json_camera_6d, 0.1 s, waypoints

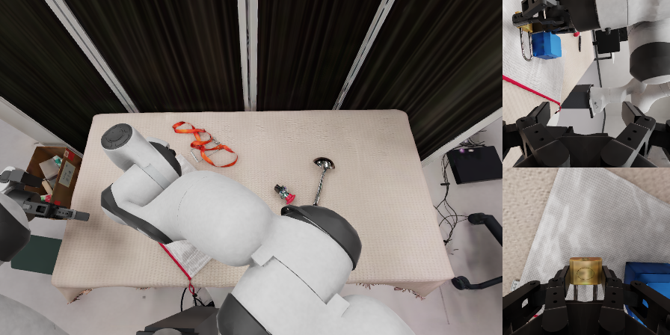R -282 68 860, 0 41 91, 94 31 -14, 36. L -432 122 677, 96 22 18, 23 -23 -94, 85. Camera 867, -1 -39 -92
{"right": {"position": [-0.282, 0.068, 0.860], "rotation": [0.338, -0.859, 0.385, 0.941, 0.308, -0.138], "gripper": 0.036}, "left": {"position": [-0.432, 0.122, 0.677], "rotation": [0.162, -0.948, 0.274, 0.232, -0.233, -0.944], "gripper": 0.085}}

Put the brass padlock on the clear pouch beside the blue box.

{"right": {"position": [-0.293, 0.070, 0.878], "rotation": [0.349, -0.863, 0.365, 0.937, 0.319, -0.142], "gripper": 0.000}, "left": {"position": [-0.446, 0.124, 0.675], "rotation": [0.128, -0.922, 0.367, 0.200, -0.338, -0.920], "gripper": 0.085}}
